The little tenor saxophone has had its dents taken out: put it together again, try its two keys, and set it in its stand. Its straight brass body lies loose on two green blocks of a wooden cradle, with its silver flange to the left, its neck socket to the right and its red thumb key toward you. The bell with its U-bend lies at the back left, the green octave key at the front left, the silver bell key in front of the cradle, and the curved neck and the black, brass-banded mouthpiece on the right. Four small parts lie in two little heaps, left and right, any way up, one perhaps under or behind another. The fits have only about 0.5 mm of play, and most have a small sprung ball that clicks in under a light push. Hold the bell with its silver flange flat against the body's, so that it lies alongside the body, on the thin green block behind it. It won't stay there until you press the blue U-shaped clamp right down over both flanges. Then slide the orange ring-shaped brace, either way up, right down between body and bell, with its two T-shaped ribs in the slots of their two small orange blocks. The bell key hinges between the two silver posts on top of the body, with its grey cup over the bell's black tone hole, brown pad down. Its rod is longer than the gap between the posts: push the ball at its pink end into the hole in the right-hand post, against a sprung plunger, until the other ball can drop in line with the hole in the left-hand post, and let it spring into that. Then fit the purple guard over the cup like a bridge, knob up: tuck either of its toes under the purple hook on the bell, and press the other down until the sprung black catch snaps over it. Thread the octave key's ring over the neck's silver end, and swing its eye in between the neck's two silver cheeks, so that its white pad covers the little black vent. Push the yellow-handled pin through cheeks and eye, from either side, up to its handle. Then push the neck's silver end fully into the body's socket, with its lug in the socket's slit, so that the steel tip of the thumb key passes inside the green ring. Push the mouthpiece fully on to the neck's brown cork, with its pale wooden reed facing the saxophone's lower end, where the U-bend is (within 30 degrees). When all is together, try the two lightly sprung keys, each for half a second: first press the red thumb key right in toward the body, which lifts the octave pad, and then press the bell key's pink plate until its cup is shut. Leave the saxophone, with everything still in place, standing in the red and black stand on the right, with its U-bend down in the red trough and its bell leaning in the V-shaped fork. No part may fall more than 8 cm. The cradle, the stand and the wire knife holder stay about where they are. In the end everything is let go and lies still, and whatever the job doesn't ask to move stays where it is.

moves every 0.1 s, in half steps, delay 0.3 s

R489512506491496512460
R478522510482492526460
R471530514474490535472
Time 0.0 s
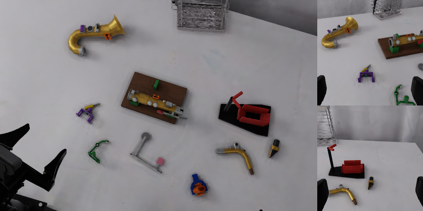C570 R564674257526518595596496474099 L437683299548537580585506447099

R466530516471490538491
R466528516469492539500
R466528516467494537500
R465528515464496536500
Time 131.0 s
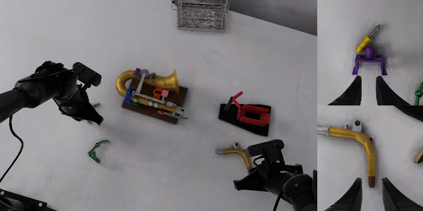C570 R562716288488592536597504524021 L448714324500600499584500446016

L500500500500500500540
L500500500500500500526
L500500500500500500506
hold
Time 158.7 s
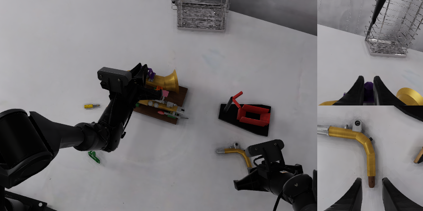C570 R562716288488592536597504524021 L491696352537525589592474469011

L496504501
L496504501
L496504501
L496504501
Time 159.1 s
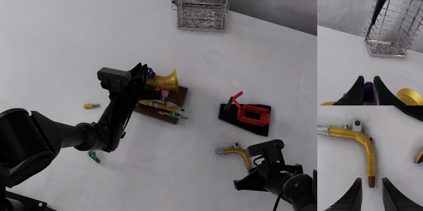C570 R562716288488592536597504524021 L491696352537524589591474469011

L496504501
L496504501
hold
hold
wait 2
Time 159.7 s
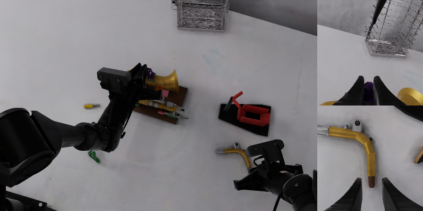C570 R562716288488592536597504524021 L490697352537525589592474469011

L494502502501498502490
L491504505500498506490
L491504505
L491504503
L496506501502498512490
L504506499505498520490
L507506495506500523490
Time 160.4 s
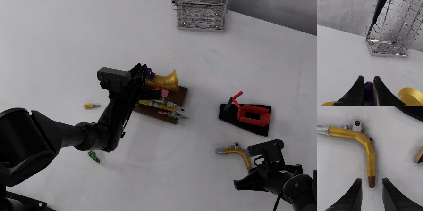C570 R562716288488592536597504524021 L490697352537525590592475469011

L508508497507498527490
L509510497509498531490
L509516495507498531490
L506520494504500528490
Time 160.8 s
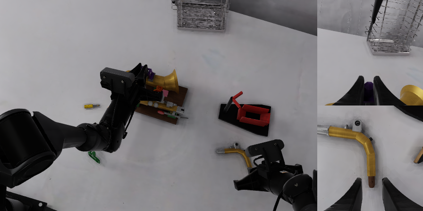C570 R562716288488592536597504524021 L491697352535525590593483468011

L506522492500500519490
L503526490496500512490
L503528490494500508490
L503526490493500505490
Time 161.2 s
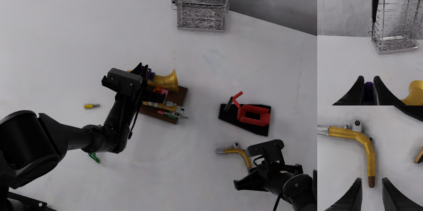C570 R562716288488592536597504524021 L491698352531525592595500468011

L503524490493500505490
L503524490493500505490
L503524490492500503490
L503524490492500503490
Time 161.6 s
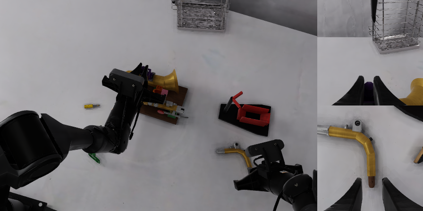C570 R562716288488592536597504524021 L491698352530525592595503468011

L503522490492500503490
L504520492492502503490
L504518492492502503490
L504518492494502502490
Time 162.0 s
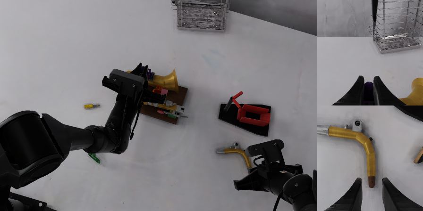C570 R562716288488592536597504524021 L491698352529525592595503469011

L504516492494502502490
L501512497490502495490
L498508501485502488490
L497508503483502483490
L498504505481500477490
L498498507481500475490
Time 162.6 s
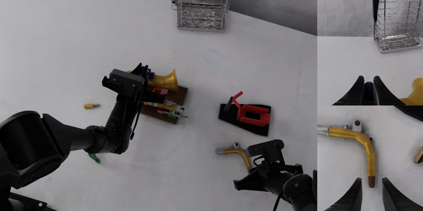C570 R562716288488592536597504524021 L491698353529526592595502470011

L498496507483502476490
L500494506483502476490
L502490506485502476490
L505486502488502483490
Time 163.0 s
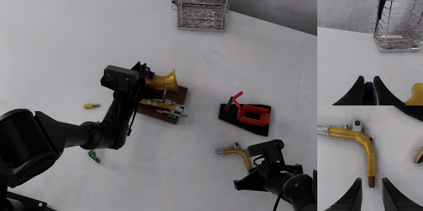C570 R562716288488592536597504524021 L490698354530530591595488472011

L509482497492504490490
L511482496499504496490
L508478499
L503476503
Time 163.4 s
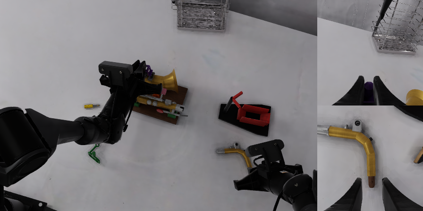C570 R562716288488592536597504524021 L489698355533533588594476474010

L503472503
L502474506
L500474506
L499474509
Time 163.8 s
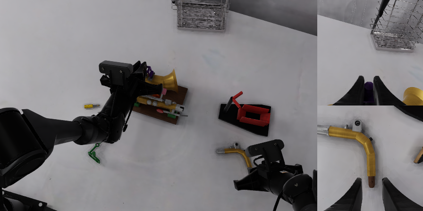C570 R562716288488592536597504524021 L490698354534535587593475473010

L499474509
L499474509
L501474508
L502476506
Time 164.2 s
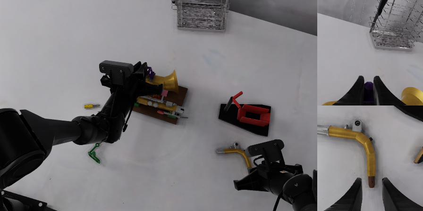C570 R562716288488592536597504524021 L490698354535536587593475473011

L501478508506500498490
L501478508506498498490
L498482507506498498490
L498484507506498498490
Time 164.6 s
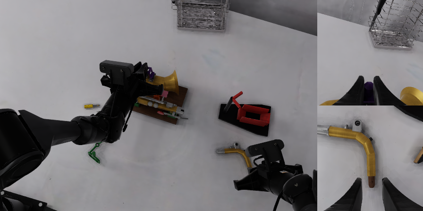C570 R562716288488592536597504524021 L491698353535537586593475473011

L498486507505498496490
L498490507
L499492504
L501496502
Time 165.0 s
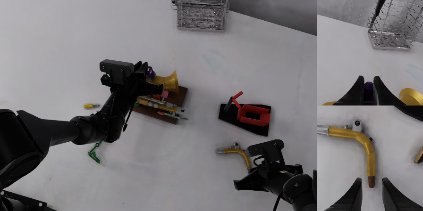C570 R562716288488592536597504524021 L491697354536536586593475472011

hold
L503502497
hold
hold
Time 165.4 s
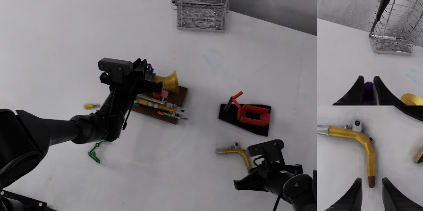C570 R562716288488592536597504524021 L490695355535534587593475473011

hold
L501498491506500498490
L502494487510502499490
L498494484514502497490
L499500479515502499490
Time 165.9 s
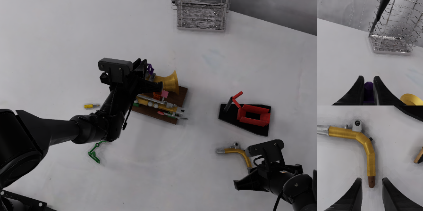C570 R562716288488592536597504524021 L490695355535534587593475473011

L498504477515502499490
L498506477515502499490
L498510484509502501490
L498514488
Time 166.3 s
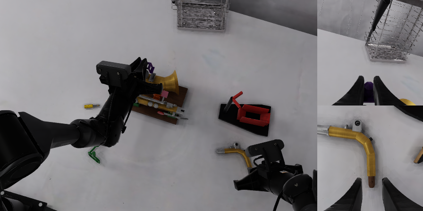C570 R562716288488592536597504524021 L491691353536524590592474470011

L497516492
L497518492
L497520492
L497520492
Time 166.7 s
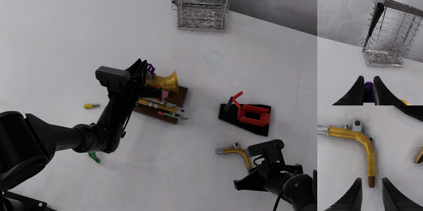C570 R562716288488592536597504524021 L491690352537518591591475468011

L498516494
L499510496
hold
hold
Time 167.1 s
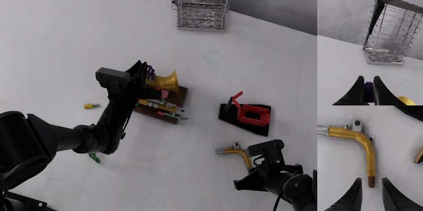C570 R562716288488592536597504524021 L490692351537519591591476468011

hold
hold
hold
L497504503
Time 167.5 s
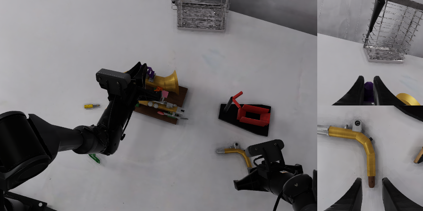C570 R562716288488592536597504524021 L490693351537520591592476468011

L496510506
L496510506
L497512503
L497512503
L497510503
L497506503
L497506503
